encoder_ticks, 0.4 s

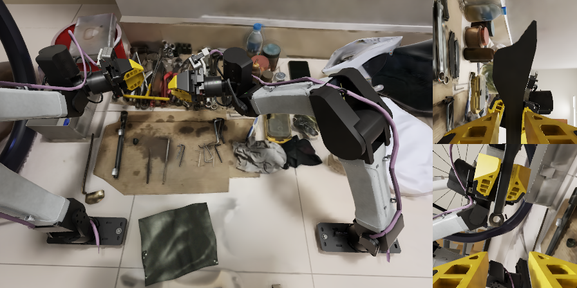R joints 42 134 90 41 -51 71, 357 136 188, -5 100 -3, 29 -1 -96, 31. L joints 4 98 47 37 65 -74, 404 237 202, 46 -88 -11, 1 -12 99, 20. Camera -32 2 617, 46 2 -89, 3 -100 -1
2526,3575,3072,2518,1467,2859,31,2090,3167,2579,2468,2791,1206,20

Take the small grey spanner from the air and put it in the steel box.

2471,3434,2940,2382,1447,2730,31,2140,3144,2688,2004,2824,1512,0
